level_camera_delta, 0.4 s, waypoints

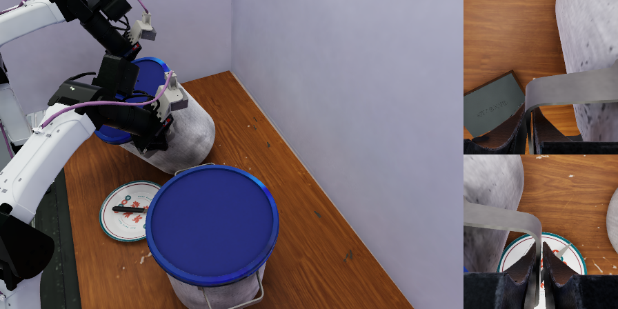R -160 551 513, 57 73 37, 48 7 -88, 3. L -304 551 795, 43 89 18, 42 -2 -91, 3. Camera 786, 0 75 66, 100 0 0

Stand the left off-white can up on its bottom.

R573501532512507480497 L573505530500501494497
